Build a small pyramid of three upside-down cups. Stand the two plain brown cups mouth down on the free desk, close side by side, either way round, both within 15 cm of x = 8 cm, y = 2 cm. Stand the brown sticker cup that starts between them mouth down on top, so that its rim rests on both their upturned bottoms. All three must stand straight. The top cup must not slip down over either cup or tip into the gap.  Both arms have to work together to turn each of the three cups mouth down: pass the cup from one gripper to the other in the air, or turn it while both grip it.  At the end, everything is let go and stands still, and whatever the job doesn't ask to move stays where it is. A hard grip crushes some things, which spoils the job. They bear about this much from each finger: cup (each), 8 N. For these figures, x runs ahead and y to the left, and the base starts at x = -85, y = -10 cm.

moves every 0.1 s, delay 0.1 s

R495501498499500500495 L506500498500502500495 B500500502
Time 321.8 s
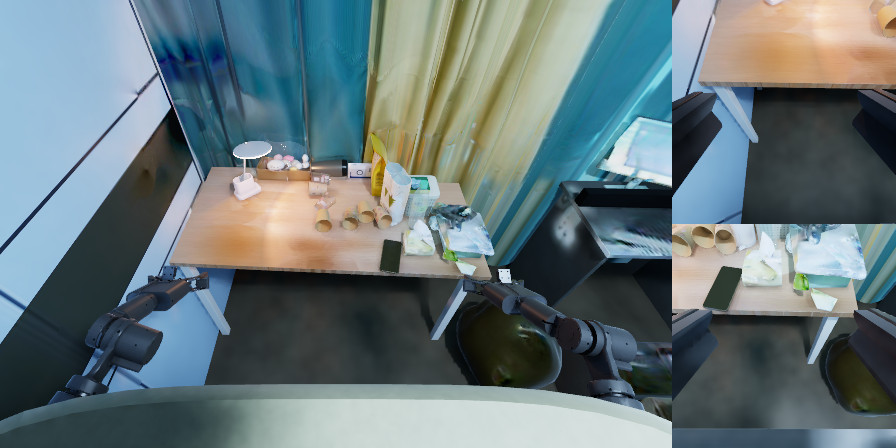C548 R606696373499566575600502499079e607641237 L401696375500566575600501500079e397641239 E500548

R489501498498501500495 L516500496499504499495
R479503495496502501495 L528502491498507500495
R469506493494502501495 L538502487497510500495
R458509489492502501495 L548503483496513500495
R449510487490503501495 L553504482496515501495
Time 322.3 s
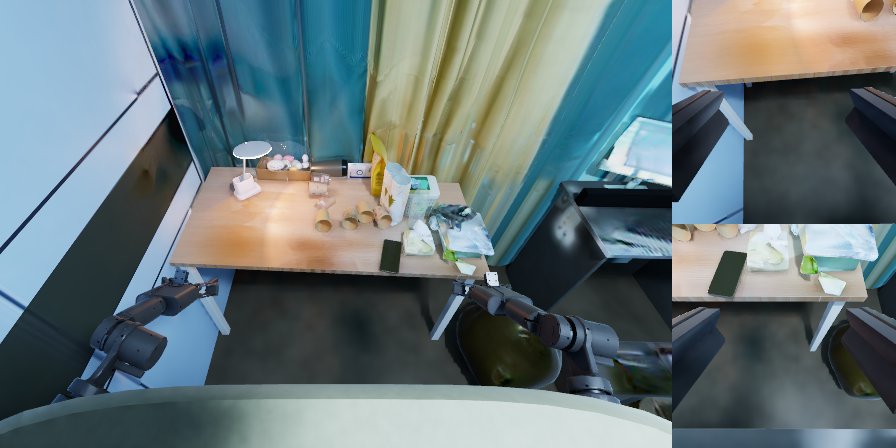C548 R596699369502572569600502496071e596641239 L412697371508569572599503487071e395641239 E500548

R440511485488503501500 L555504481496515501495
R435511484488503501500 L555504480496515500495
R433512483487504501500 L555504480495516500495
R433512483487504501500e464483520 L555503480495516501500
R437509484488503501500e479486522 L555502481496515501500
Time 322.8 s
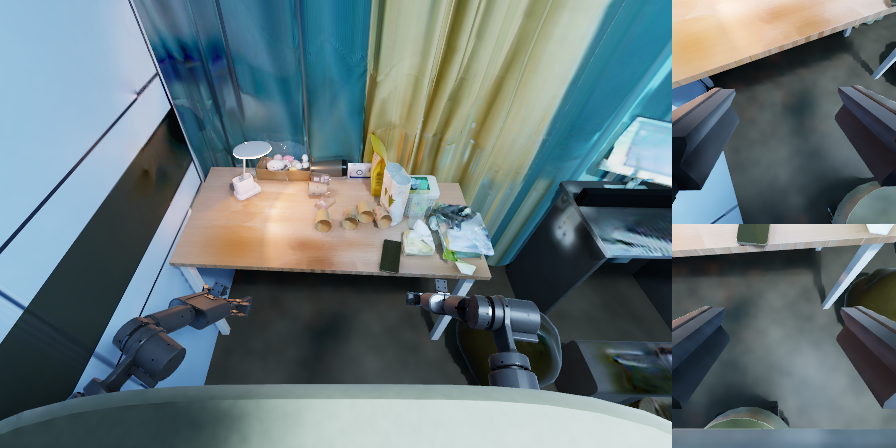C548 R564706360505586551599502488068e568634246 L439701360524575561591504459062e393641242 E500548

R446509486490502500500 L555503481496515500500
R455507490492502500500 L555503480495515500500
R463505492493501500500e493490521 L555502480495515501500
R475502496496501500500e506497519 L550501483496514500500
R486501498498500500500 L545500485497512500500
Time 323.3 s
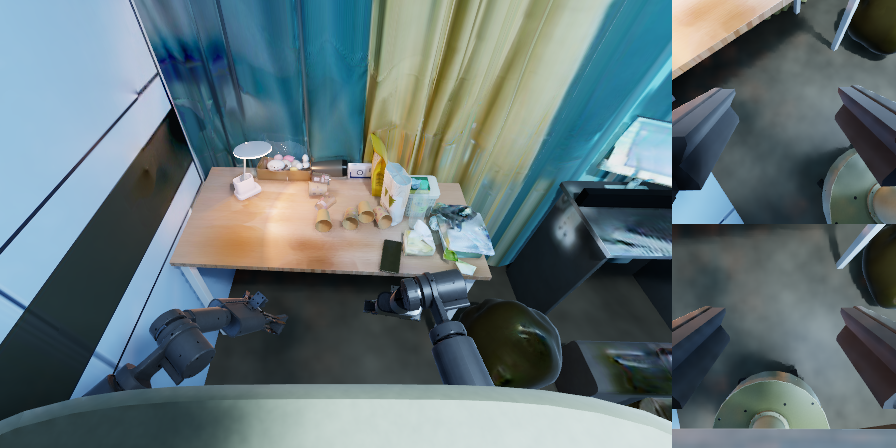C548 R540711353506593535598500483068e559627256 L465703351536581546576503435062e396641251 E500548

R493500500 L532500489497508500500
R497499501 L522498493498505499500
R499499501e513504508 L513498496
Re513504508 L507498498
L505498499
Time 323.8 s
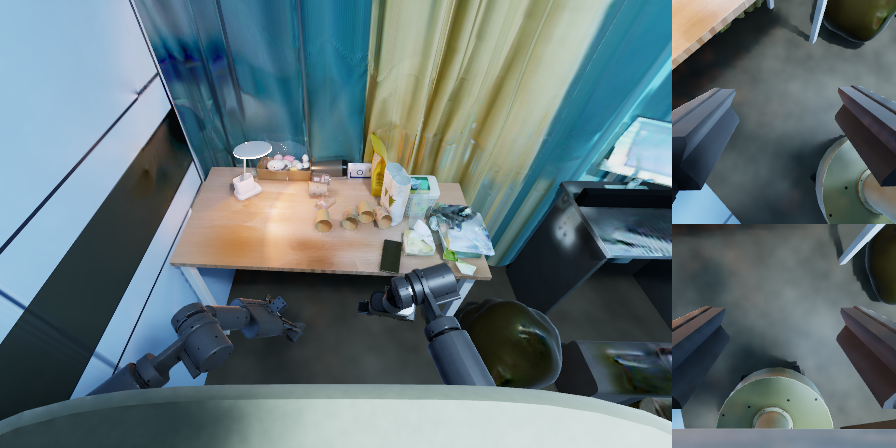C548 R538711353506594534598500482068e561628259 L476704347540583539569501427062e399640256 E500548

R499499501 L505497499
L505498498
L505498499
L503498499
L502498499
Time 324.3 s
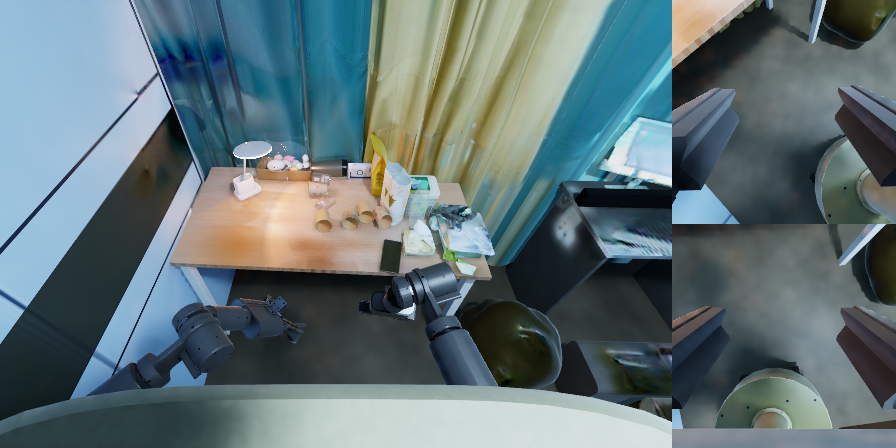C548 R538711353506594534598500483068e562628260 L476704347540583539568501427062e399640256 E500548

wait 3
B505500501
B510500503
B515501503
B518501504
B520501504
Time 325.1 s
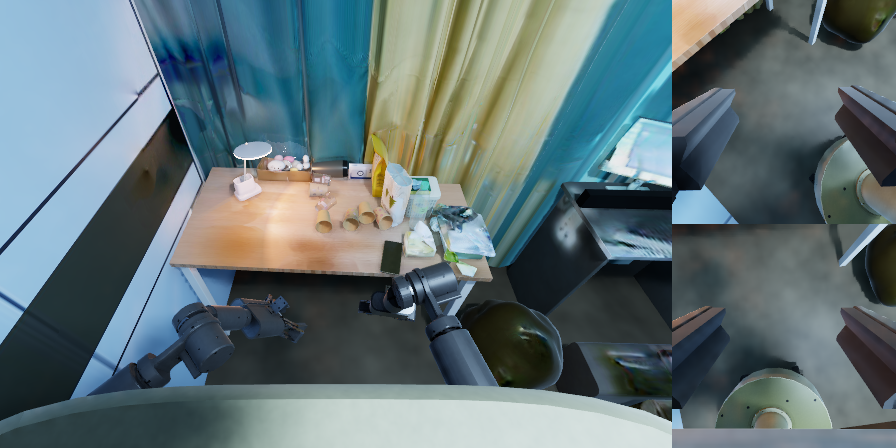C548 R538711353506594534599500483068e562628260 L477704347541582539568501427062e399640257 E500548

B520501504
B520502504
B520502504
B520502504
B520502504
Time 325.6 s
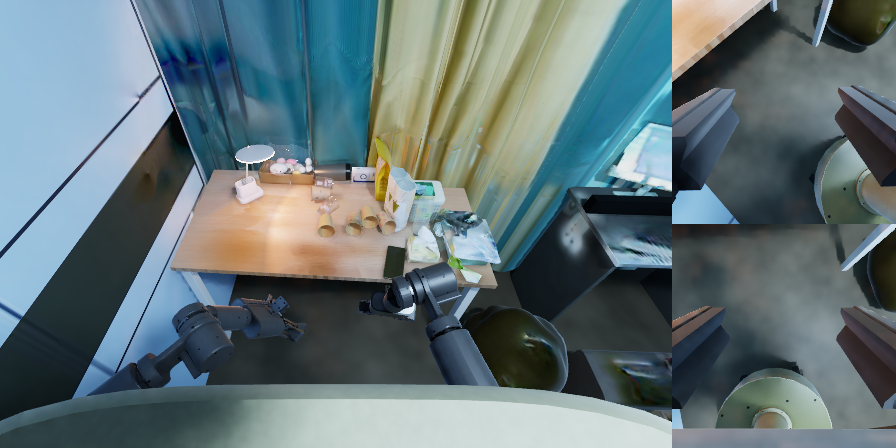C548 R536709352505594534599500484068e562626259 L475702345540582540569501428062e399638254 E500548

B520502504
B519502504
B519502505
B519502505
B520502504
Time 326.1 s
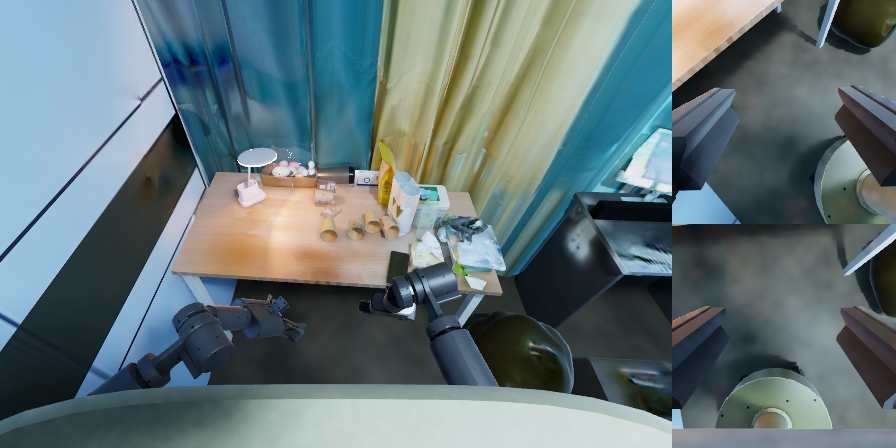C549 R538711353506594534599500484068e564628260 L477704346540582540569501428062e401640255 E500548

B520502504
B520502504
B520502504
B520501504
B520501504
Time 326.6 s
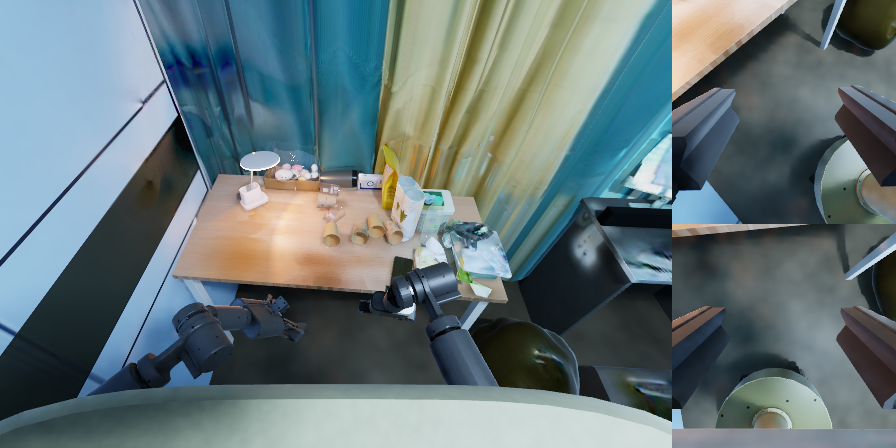C548 R535708354506594534598500482068e560625261 L474700348541582539568501427062e396636258 E500548

B520501504
B520502504
B520502505
B520502504
B520502504
